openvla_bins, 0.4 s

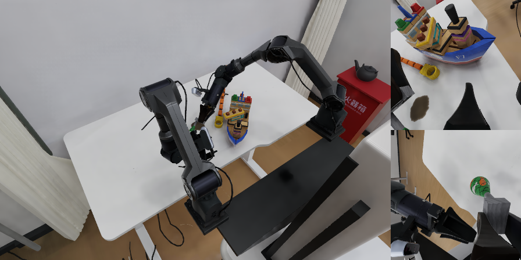R 29 -44 1065, -43 90 5, 29 8 95, 24. L 66 63 1022, 68 -9 73, 36 90 -23, 56. Camera 932, 0 -64 -77

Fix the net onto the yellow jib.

150 132 128 167 107 91 0 128 128 128 128 128 128 115
